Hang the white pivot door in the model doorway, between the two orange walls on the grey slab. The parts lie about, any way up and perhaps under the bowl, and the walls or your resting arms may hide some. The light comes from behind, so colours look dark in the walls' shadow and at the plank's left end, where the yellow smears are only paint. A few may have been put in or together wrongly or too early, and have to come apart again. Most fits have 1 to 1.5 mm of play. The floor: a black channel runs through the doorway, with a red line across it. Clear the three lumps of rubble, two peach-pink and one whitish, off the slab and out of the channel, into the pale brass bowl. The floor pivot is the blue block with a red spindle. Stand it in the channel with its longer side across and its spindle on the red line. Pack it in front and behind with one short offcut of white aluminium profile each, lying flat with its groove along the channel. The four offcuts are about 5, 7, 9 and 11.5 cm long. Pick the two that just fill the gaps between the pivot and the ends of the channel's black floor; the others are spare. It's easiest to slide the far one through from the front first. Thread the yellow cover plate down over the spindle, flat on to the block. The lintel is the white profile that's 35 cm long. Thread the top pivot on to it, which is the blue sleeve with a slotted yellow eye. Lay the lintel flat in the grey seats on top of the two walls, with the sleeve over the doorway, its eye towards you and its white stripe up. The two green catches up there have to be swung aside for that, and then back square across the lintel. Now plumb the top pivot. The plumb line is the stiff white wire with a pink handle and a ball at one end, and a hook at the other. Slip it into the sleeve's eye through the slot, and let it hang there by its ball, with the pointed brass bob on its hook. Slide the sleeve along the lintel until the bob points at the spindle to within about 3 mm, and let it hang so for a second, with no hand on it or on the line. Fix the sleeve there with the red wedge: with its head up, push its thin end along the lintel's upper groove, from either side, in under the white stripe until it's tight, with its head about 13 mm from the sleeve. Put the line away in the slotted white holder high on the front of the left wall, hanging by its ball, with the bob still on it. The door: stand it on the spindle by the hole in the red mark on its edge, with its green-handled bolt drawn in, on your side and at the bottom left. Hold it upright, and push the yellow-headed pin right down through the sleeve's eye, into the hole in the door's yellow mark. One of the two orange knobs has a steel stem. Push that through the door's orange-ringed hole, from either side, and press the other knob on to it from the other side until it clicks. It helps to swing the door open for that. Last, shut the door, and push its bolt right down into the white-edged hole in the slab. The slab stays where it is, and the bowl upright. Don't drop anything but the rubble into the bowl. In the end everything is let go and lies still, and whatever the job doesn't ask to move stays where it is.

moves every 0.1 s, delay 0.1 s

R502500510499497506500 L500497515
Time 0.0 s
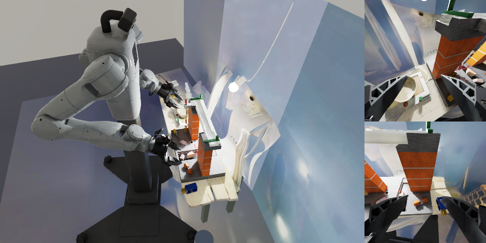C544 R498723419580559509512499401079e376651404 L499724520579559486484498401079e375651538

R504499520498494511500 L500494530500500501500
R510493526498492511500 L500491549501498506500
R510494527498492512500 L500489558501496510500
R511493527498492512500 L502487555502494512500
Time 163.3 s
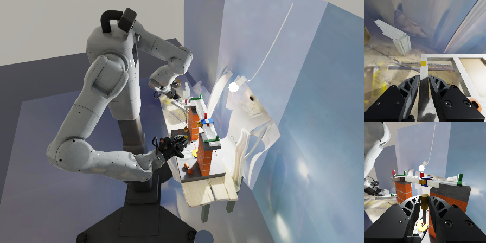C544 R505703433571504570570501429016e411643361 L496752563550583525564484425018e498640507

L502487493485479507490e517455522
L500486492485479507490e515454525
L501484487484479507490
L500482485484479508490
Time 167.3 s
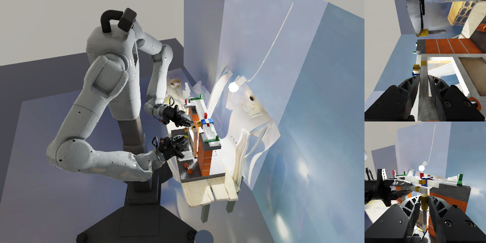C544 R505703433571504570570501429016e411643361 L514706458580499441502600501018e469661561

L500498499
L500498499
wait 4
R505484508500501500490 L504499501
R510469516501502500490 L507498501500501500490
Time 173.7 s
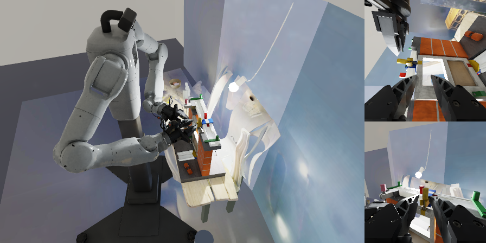C544 R515693447578500563563502422029e410651366 L510713463580509441484599494034e462662566

L492527479488497529500
L494528479488497528500
L494528479487497528500
L494529480488497528500
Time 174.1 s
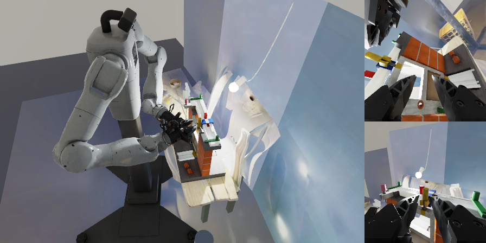C544 R515692447578500563563502422029e410651366 L506725454573532440445580476038e460666563

L494529479488497528500
L493528478488497528500
L493528479488498527500
L494527480489499527500
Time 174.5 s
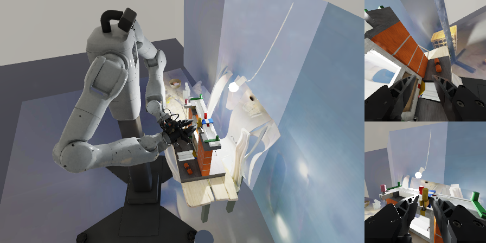C544 R515692447578499563563502422029e410651366 L503738445558549435419545462038e460669558

L496528482490499528500
L501521485491499524500
L505516490493499519500
L505508496497500510500
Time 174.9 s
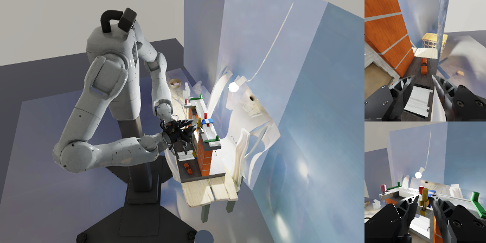C544 R515692447578499563563502422029e410651366 L500748437537558427409505458038e461671553

L504502500
hold
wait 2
L504508493
L508515486501499500500
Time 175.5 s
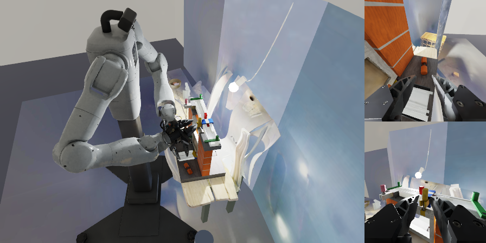C544 R515692447578499563563502422029e410651366 L501750436534559426409499458038e462672551

L509516484
L509514484
L506511489
L504507493
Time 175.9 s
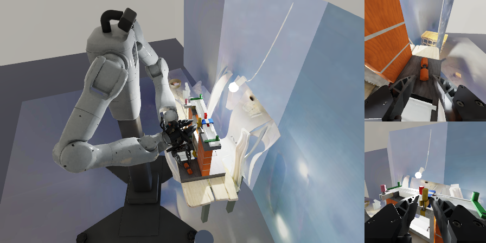C544 R515692447578499563563502422029e410651366 L505755430534559427410500457038e463675543

L502504498
hold
L500500500499500500462
L500499500499500500462
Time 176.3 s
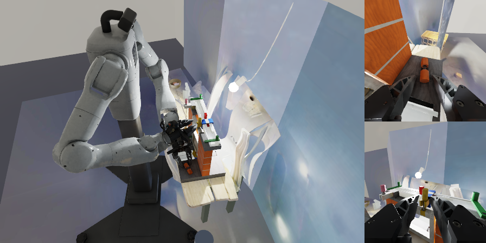C544 R515692447578499563563502422029e410651366 L505757429535559427410500457031e463675541

L500500500500500500477
L499500500500500500481
L499500500500500500481
L499500500500500500481
L499500500
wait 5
L497490506
L493478512
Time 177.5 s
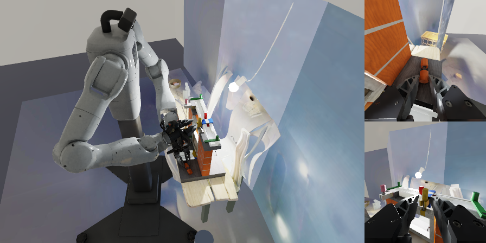C544 R515692447578499563563502422029e410651366 L505756429535559427410500457019e463675542

R496502501493502495500 L490479523503502490490
R492504502486503491500 L487485530507505480490
R489507505482503489500 L478493539509506477490
R490508505480504488500 L473494541509507476490
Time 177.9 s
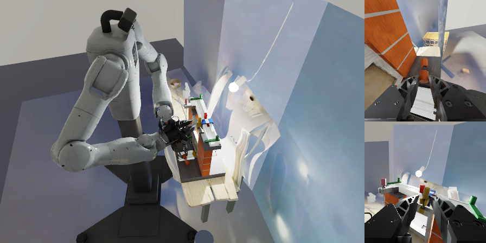C544 R513693447579501561560484422029e408651367 L502749440544556430410522461019e461671553

R493509507479504487500 L473497546509507476490
R495510510478504487500 L475497548509508476490
R497511511478504486500 L481498553508508476490
R497512512477504486500 L486498556508509476490
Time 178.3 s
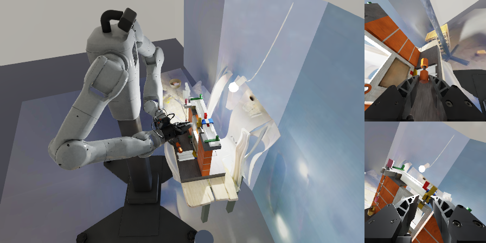C544 R511697450583503556549447430029e403654372 L494746459557545431423559475019e456666565

R499513512476504485500 L491501550508508481490
R499513513476504485500 L494502541506506486490
R500514513475504485500 L498500521502503493490
R501513514475503485500 L499503508
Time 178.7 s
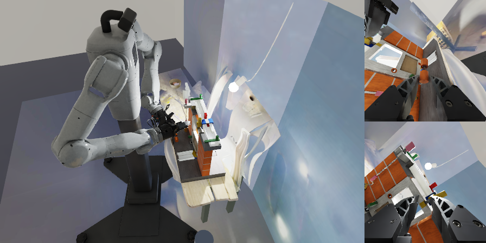C544 R510702455587503550529416454029e401660379 L490745477560536428439578488019e453660573

R503513514475503485500
R504512514475504485500e502517521
R504510513479503487500e502514519
R503509510483503490500
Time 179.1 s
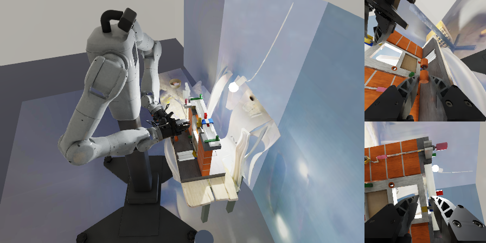C544 R511706460590501545507401489029e402666386 L490745478560536428439578488019e453659573

R502506505491501495500
R501503503
hold
hold
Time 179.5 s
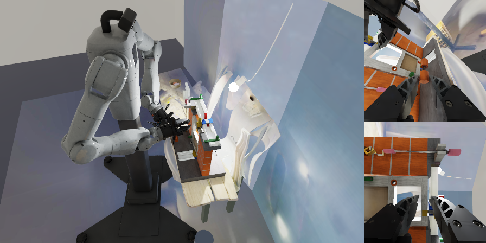C544 R512708462590500543500400500029e403668389 L490745478560536428439578488019e453659573

hold
R508501505
R516501509
R521498510
R521499510500501500500
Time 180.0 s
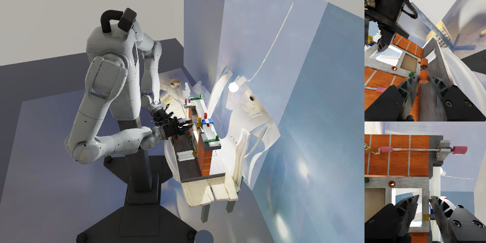C544 R516709464590501543501400500029e405670391 L490745478560536428439578488019e453659573

R513499506
R504498503
R500500501500500500485
R500500500500500500485
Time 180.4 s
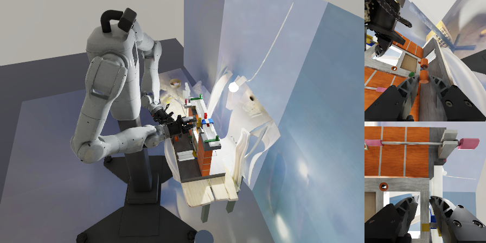C544 R520709466590501543501400500026e407673393 L490745478560536428439578488019e453659573

R500500500500500500491
hold
hold
hold
R496500499500493500506
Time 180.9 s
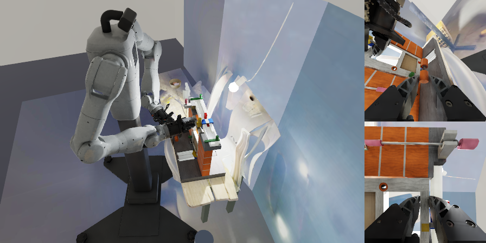C544 R520708466590500543501400500018e408672392 L490745478560536428439578488019e453659573

R491500498500487500500
R489500495499483499500
R489500494500482499500
R490500492499481500500
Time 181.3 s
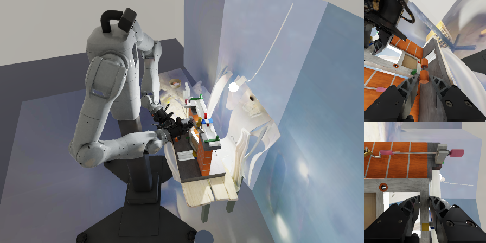C544 R516708465581500559501400499018e411669384 L490745478560536428439578488019e453659573

R490500492499481500500
R491500490499481499500
R492500490499482499500
R493500489499482499500
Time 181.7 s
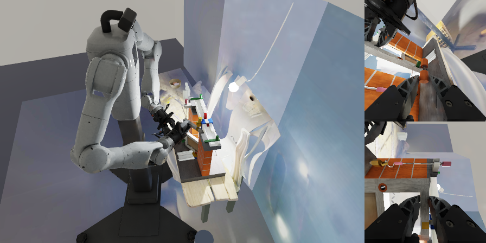C544 R512708462561500579501400500018e418664374 L490745478560536428439578488019e453659573

R494500488500481499500
R496500487500481499500
R497501487499482500500
R499501487499482500500
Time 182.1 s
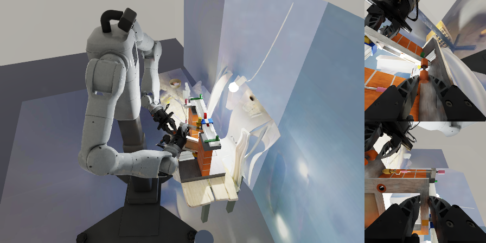C544 R508708458537499593501400499018e428661369 L490745478560536428439578488019e453659573

R500500487499481499500
R501500487499482499500
R503500487500482500500
R504500488500483500500
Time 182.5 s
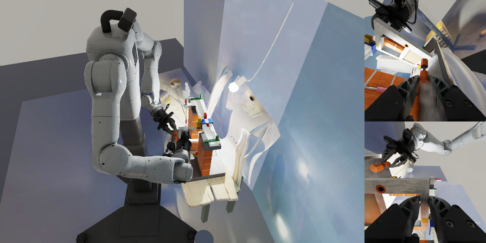C544 R507708453510500599500400500018e440660369 L490745478560536428439578488019e453659573

R505500489500484500500e542493505
R505500494499491499500e528493502
R504501498499498499500
R500501500500500500515
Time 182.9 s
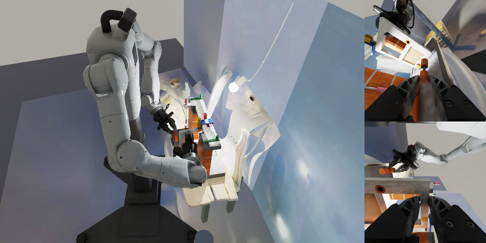C544 R508708449493500600500400500018e452659371 L490745478560536428439578488019e453659573

R500501500500500500515
R500500500500500500509
hold
hold
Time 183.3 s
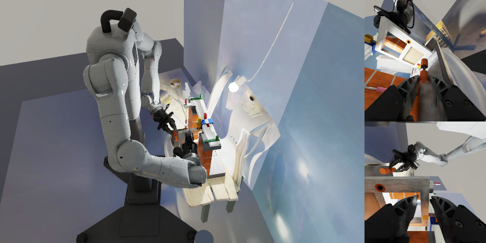C544 R508709449493500600501400500032e452659370 L490745478560536428439578488019e453659573

hold
R501500492500503500500
R501500484500506500500
R501501479499507500500
R500501480499507500500e494488488
R500501488500504500500e499491492
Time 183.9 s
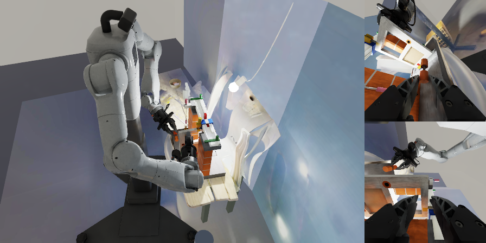C544 R509708443502500600500400499032e449657368 L490745478560536428439578488019e453659573

R497502496
hold
hold
hold
